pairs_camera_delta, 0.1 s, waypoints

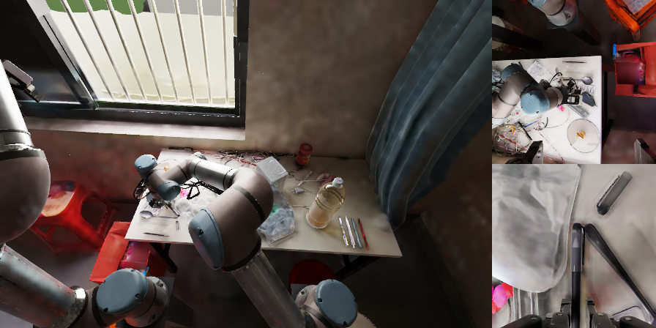R -377 194 1028, -3 64 77, -65 57 -50, 17. L -601 -166 598, 31 58 75, -95 16 27, 88. Camera 938, 3 -64 -77

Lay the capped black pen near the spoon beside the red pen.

R: position x=+1 y=-3 z=-2 rotation rx=+0.1 ry=+0.0 rz=+0.0 grip=-17 | L: position x=+1 y=+0 z=+0 rotation rx=-0.3 ry=+0.3 rz=+0.1 grip=+1
